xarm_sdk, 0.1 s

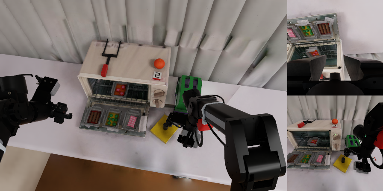R 360 -145 34, 0 -1 -100, -95 32 0, 72. L 308 315 236, 56 -9 -82, 15 99 -1, 39. Camera 47 -2 793, 53 8 -84, 14 -99 0
right.set_servo_cartesian([360.2, -145.4, 33.7, -180.0, -0.3, -108.7])
right.set_gripper_position(730)
left.set_servo_cartesian([308.5, 315.2, 235.6, -179.3, 34.6, 171.9])
left.set_gripper_position(396)

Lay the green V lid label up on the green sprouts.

right.set_servo_cartesian([361.0, -145.5, 26.0, -179.8, -0.2, -108.7])
right.set_gripper_position(718)
left.set_servo_cartesian([308.5, 314.9, 235.8, -179.4, 34.5, 171.8])
left.set_gripper_position(402)
